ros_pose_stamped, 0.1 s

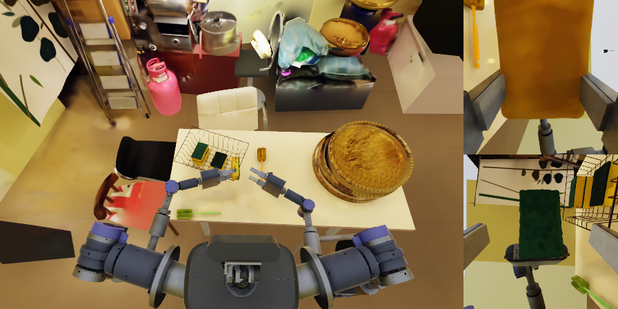R 472 -68 193, 51 86 3, 5 0 -100, 90. L 475 28 192, 30 -95 -7, -8 -9 99, 54. Camera -126 22 1391, 51 1 -86, 1 -100 0
right_pose: {position: {x: 0.4717, y: -0.0677, z: 0.1935}, orientation: {x: -0.676, y: 0.171, z: -0.205, w: 0.687}}
right_gripper: {position: 0.0898}
left_pose: {position: {x: 0.4750, y: 0.0277, z: 0.1921}, orientation: {x: 0.726, y: 0.074, z: 0.139, w: 0.669}}
left_gripper: {position: 0.0540}

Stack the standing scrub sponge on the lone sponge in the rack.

right_pose: {position: {x: 0.4729, y: -0.0701, z: 0.1914}, orientation: {x: -0.678, y: 0.172, z: -0.208, w: 0.684}}
right_gripper: {position: 0.0897}
left_pose: {position: {x: 0.4754, y: 0.0173, z: 0.1940}, orientation: {x: 0.698, y: 0.096, z: 0.135, w: 0.697}}
left_gripper: {position: 0.0433}
